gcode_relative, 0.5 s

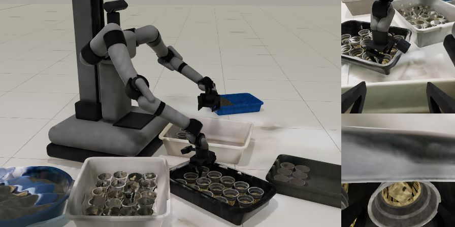R 477 -137 43, 6 10 -99, 36 92 12, 67. L 407 122 250, 0 -96 -28, -100 1 -3, 67. Camera 890 -1644 893, -33 88 -34, 94 35 0

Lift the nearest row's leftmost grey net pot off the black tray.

T1 G91 G1 X1.0 Y-0.6 Z0.2 A-0.1 B-0.1 C0.0 S65.0
T2 G91 G1 X-0.4 Y-0.7 Z-1.9 A-0.1 B0.0 C0.0 S68.5
